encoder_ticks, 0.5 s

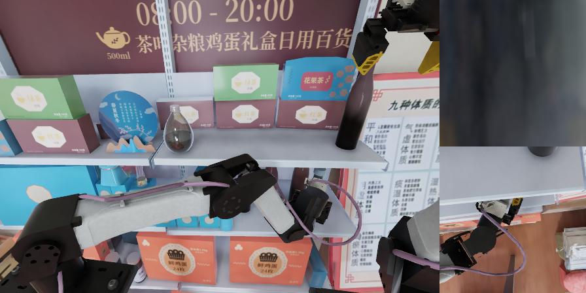R joints -14 77 96 -82 -6 -12, 279 -299 258, 46 -1 -89, -1 -100 0, 94. L joints -59 184 125 44 -33 -8, 418 -273 -183, 88 -42 -23, -43 -90 -1, 60. Camera -152 -37 311, 87 13 -47, 13 -99 -3
1891,2929,3146,1112,1978,1912,94,1378,4146,3466,2545,1677,1956,60

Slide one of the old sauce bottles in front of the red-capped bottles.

1891,2929,3146,1112,1978,1912,94,1347,4044,3365,2486,1358,1787,19
